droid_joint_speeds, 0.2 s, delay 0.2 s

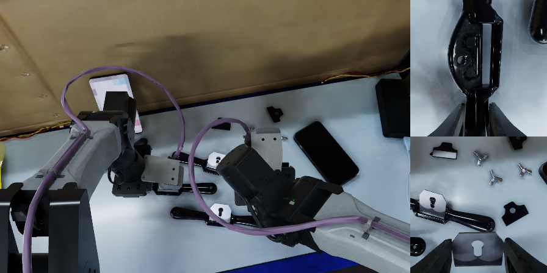R joints 37 86 46 -25 25 41, 304 -90 101, 57 -10 -82, -16 -99 1, 43. L joints -11 120 78 -52 9 92, 346 133 24, -10 -15 -98, -97 23 6, 20. Camera 112 50 739, 41 -8 -91, -19 -98 0

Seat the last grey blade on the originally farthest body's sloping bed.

[0.00, 0.00, 0.00, 0.00, 0.00, 0.00, 0.57, 0.01, -0.06, -0.13, 0.10, -0.01, -0.06, 0.91]
